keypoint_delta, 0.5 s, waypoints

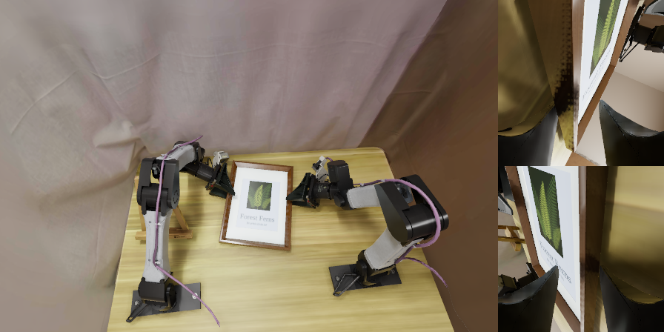R 133 889 386, -79 54 30, 55 83 -8, 41. L -92 891 412, 86 45 -25, 47 -88 0, 41. Camera 917, -2 86 51, 100 3 0

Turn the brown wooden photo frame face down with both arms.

R494510501495489504497499502 L513492497483543493475522500
